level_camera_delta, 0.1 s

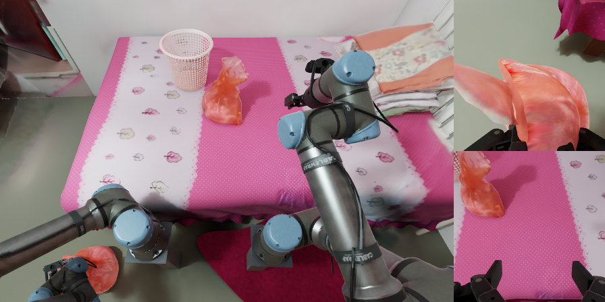R 278 559 560, 0 87 50, 100 2 -4, 88. L -719 1269 124, -22 88 41, 92 5 39, 24. Camera 1527, 2 83 55, 100 -3 0

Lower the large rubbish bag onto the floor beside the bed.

L500500500500500500482
